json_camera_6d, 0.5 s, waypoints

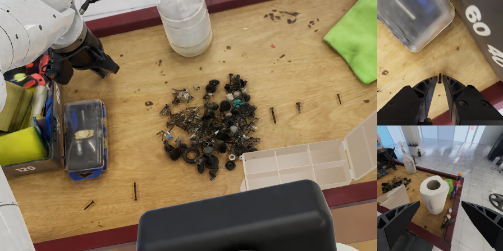R 453 -60 650, -31 -39 87, 84 -53 7, 89. L -176 -110 1025, 22 31 92, -83 -44 35, 22. Camera 869, -16 -40 -90
{"right": {"position": [0.453, -0.060, 0.650], "rotation": [-0.435, -0.751, -0.496, 0.844, -0.532, 0.065], "gripper": 0.089}, "left": {"position": [-0.176, -0.110, 1.025], "rotation": [-0.513, 0.843, -0.162, -0.830, -0.438, 0.346], "gripper": 0.022}}

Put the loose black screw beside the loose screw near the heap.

{"right": {"position": [0.453, -0.060, 0.650], "rotation": [-0.435, -0.751, -0.496, 0.844, -0.532, 0.065], "gripper": 0.089}, "left": {"position": [-0.174, -0.109, 1.028], "rotation": [-0.521, 0.838, -0.162, -0.826, -0.447, 0.344], "gripper": 0.016}}
